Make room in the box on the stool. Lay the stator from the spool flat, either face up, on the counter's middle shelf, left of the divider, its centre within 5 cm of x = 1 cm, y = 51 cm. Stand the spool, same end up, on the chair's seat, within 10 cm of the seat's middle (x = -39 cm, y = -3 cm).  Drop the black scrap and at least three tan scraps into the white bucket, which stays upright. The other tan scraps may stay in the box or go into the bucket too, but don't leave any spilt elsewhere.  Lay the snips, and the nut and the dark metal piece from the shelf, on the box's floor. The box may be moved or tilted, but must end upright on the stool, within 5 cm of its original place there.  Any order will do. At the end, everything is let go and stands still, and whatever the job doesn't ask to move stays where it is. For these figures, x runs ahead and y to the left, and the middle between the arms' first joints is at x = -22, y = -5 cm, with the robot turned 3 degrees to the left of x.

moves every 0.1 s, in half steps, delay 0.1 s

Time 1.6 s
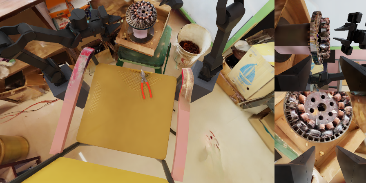C575 R529664405457590493459487590032 L483668386590512541512401503044

hold
hold
hold
hold
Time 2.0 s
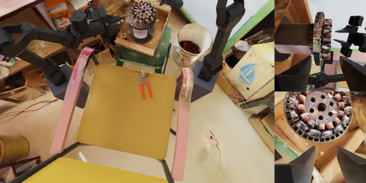C575 R529664405457590493459487590032 L483669386590512542511401505044

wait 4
R496522500499502502500 L515500506
R494542499 L529500515
R487542495 L530500516499498497500
R480528491 L526502515
R473512486 L521500512
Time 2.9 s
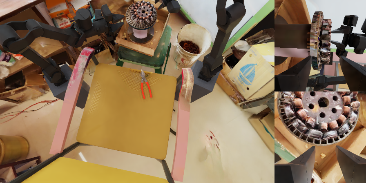C575 R527671404457590493460488591032 L488669389590511542510401505044

R470504484 L518500508
R470500484 L509500505
R464500483
R464500483
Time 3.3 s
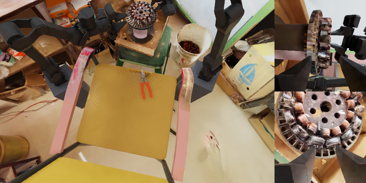C575 R521671401458590494461487591032 L490668390590511542509401505044

R465500484
R465500484
R465498484
R478500489
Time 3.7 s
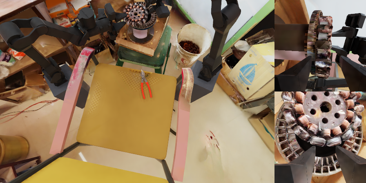C575 R514671398458591494461487591032 L490669390590511542510401505044

R491502495
R510488503
R524476510
R528468512
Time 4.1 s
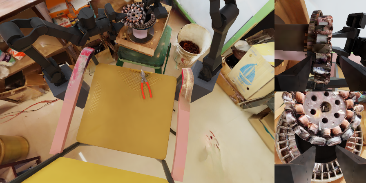C575 R515669399457590494460488591032 L490669390590511542510401505044

R529470510
R516480505
R503492502
hold
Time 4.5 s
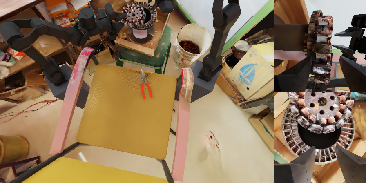C575 R519665400457590494460487591032 L490669390590511542510401505044

hold
hold
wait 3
L498502499500500500460
L497504498500500500460
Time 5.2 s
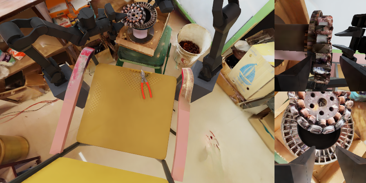C575 R518665400457590494460487591032 L490669390590511542510401505030

L498502499500500500470
L500496500501500498480
L501494503501500498480
L499496502500500500480
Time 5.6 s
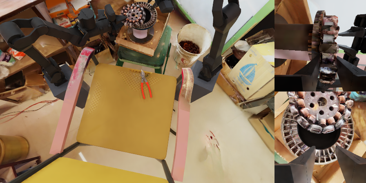C575 R518665400457590494460487591032 L490670390590512542511401506020

L500494500
hold
L500496500
hold
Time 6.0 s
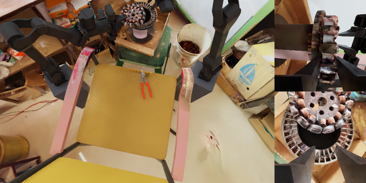C575 R518665400457590494460487591032 L490670390590512542511401506020

L497474498
L493450496
L490440497
L491440495503500499482
L496454500504500498482
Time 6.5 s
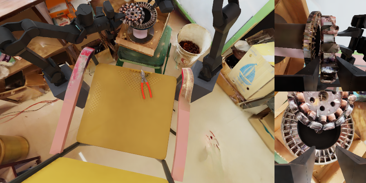C575 R518665400457590494460487591032 L488664389589517542514401509018

L502468501504500493482
L502482501503500495490
L500486500
L502486501
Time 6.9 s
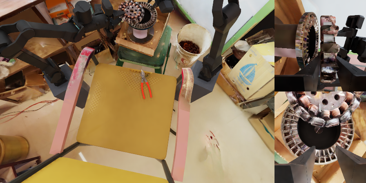C575 R518665400457590494460487591032 L488662389589516542514401508018

L502484501
L502486501
L501494498
hold
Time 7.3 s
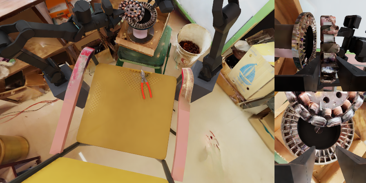C575 R518665400457590494460487591032 L488660389589514543512401507018

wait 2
L473500495496498507490
L446498489494496515490
L415498482489492522490
L398498479486490527490
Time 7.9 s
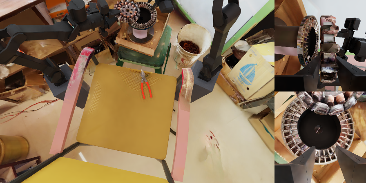C575 R518665400457590494460487591032 L478659387587523544520403511018

L390502474484490530490
L391506473484490530490
L391510473484490530490
L392516471483490532490
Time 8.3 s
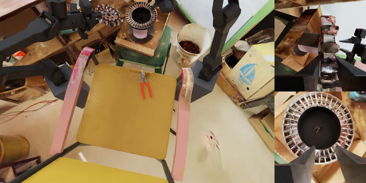C575 R518665400457590494460487591032 L455660382577544547537410524018

L391522468482488534490
L391522468482486534490
L393524465482486534490
L394526463484486535490
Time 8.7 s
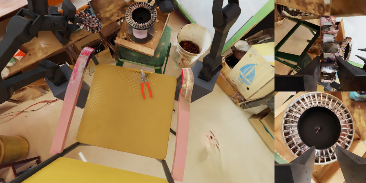C575 R518665400457590494460487591032 L433664375559566547554425538018

L395530461483484532490
L396532459482482531490
L394534458483480529490
L396536459481480528490
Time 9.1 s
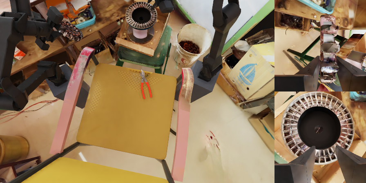C575 R518665400457590494460487591032 L413669368540579545562440550018

L397542467482472527490
L398544472486466524490
L399552489492456521490
L402558505500450519490
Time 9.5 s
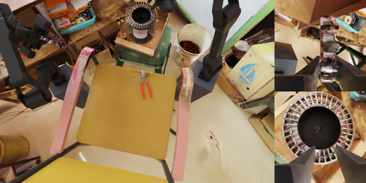C575 R518665400457590494460487591032 L389677361512589544558458570018

L416564520511442509490
L425562528520436502490
L439560532526436495490
L444554532528438491490
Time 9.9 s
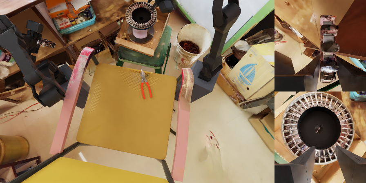C575 R518665400457590494460487591032 L373689367487583554527450583018

L448550537530440485490
L449550542530440481490
L453548549533444480490
L454546550534448478490
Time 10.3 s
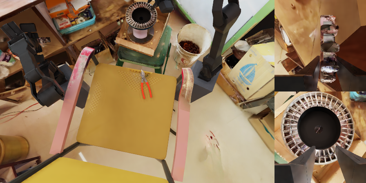C575 R518665400457590494460487591032 L362699375470573562487433573018

L462536545529458482490
L468530539523468485490
L470520538511484493490
L470514538504494498490
